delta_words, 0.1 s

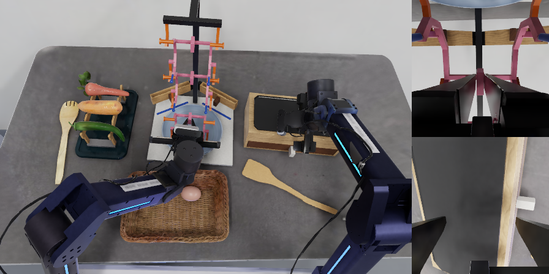R 307 740 447, 3 92 40, -8 40 -91, 86. L -19 707 431, 6 24 97, -100 -2 6, 8. Camera 860, 3 88 48, 100 -4 0

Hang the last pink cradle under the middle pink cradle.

R right 0 tipaway 0 open 1 L right 1 up 5 tipaway 1 tipright 1 close 8
